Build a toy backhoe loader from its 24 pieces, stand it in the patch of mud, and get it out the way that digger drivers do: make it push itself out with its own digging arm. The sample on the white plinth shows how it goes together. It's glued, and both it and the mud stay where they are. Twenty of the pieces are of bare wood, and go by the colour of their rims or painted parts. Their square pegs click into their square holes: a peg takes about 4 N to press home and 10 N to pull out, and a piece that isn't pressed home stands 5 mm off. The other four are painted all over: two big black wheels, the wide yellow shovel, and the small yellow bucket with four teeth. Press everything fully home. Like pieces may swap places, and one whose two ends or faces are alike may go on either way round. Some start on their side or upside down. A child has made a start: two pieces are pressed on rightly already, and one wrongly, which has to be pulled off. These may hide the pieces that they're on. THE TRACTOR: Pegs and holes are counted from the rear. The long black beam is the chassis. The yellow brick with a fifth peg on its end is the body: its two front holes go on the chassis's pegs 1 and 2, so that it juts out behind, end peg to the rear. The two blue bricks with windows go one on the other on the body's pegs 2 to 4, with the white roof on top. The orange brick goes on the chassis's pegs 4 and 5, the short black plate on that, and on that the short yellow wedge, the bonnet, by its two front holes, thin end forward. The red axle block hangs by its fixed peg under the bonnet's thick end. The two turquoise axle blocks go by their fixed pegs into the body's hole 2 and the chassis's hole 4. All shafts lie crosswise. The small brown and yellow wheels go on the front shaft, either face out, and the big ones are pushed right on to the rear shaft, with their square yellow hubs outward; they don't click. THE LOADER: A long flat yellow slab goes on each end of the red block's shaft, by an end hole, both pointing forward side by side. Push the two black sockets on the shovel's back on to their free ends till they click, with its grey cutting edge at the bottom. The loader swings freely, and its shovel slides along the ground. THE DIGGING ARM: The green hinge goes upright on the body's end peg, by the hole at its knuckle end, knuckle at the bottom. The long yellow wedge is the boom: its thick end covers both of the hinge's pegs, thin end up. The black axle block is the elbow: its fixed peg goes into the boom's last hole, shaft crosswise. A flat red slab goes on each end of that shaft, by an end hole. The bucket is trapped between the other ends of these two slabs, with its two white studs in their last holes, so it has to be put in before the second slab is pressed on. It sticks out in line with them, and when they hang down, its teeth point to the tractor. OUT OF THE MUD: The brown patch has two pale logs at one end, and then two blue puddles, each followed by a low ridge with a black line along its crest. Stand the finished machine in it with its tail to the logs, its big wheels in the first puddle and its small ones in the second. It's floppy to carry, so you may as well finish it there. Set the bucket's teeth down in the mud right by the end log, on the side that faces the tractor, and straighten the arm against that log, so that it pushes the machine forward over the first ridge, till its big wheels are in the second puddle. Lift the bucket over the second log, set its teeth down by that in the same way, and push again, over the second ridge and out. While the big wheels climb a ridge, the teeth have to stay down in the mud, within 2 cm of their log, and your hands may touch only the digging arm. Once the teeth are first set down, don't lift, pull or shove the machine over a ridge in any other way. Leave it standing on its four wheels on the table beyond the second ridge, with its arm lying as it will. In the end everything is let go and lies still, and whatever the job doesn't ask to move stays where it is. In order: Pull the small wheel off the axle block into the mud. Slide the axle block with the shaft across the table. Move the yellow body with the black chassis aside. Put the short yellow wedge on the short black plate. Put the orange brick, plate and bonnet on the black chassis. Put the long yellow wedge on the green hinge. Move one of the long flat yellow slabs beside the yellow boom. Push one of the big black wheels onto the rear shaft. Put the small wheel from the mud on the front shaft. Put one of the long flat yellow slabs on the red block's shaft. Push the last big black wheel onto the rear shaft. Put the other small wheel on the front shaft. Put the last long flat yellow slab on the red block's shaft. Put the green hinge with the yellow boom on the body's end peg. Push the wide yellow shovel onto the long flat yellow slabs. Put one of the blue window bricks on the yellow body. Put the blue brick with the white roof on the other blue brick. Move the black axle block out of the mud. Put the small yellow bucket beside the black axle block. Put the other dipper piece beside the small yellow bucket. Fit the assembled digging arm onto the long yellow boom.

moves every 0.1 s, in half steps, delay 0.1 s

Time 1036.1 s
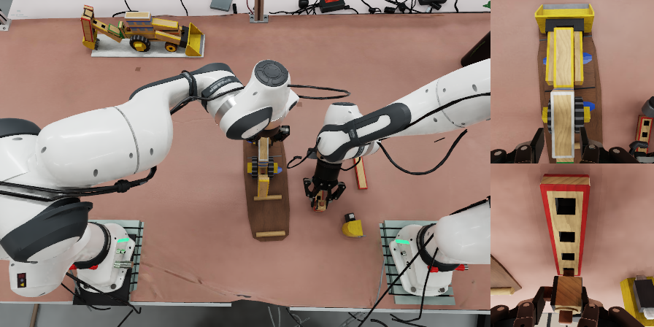C572 R557755291490571430599502488043e626610304 L510716334500600499600500498044e416607273

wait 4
R500498502
R500500502
hold
R500502500
R500504500
R500504500
R500506500
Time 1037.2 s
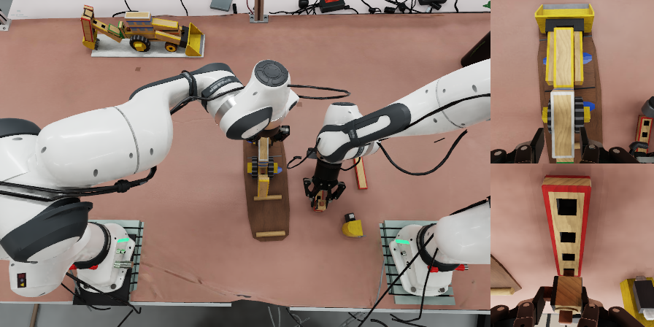C572 R557755291490571431599502488043e625610304 L510716334500600499600500498044e416607273

R500506500
R500506498
R500506498
R500508498
R500508498
R500508498
R500508500
R500508500
R500508500
R498506498
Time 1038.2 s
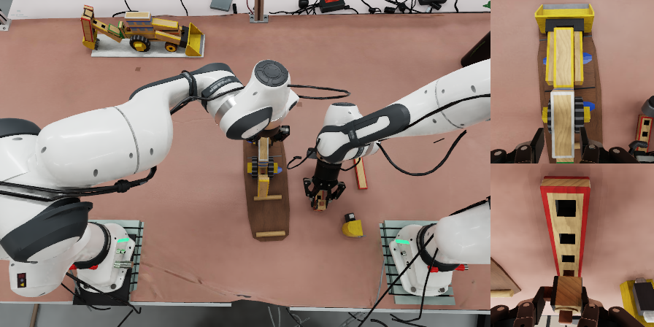C572 R557756292490572431599502488043e625610304 L510716334500600499600500498044e416607273

R498504496
R496502496
R496502498
R496502498
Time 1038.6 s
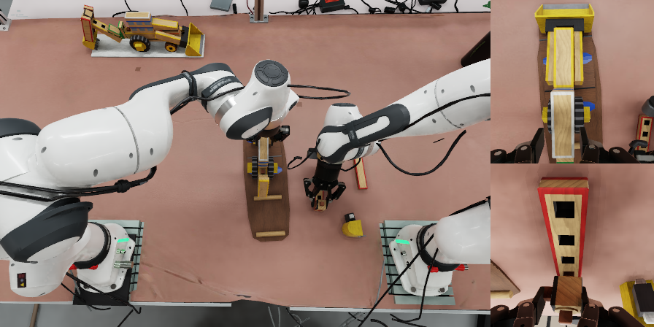C572 R557756291490572431599502488043e625610304 L510716334500600499600500498044e416607273

hold
R496498502
R496498502
R496498502
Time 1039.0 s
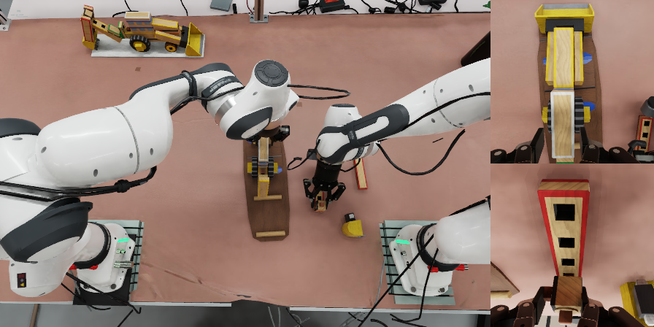C572 R557757291490571431599502488043e625611305 L510716334500600499600500498044e416607273

R496498502
R496498504
R498498502
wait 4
R502502498
R502506498
R502510500
R502512500
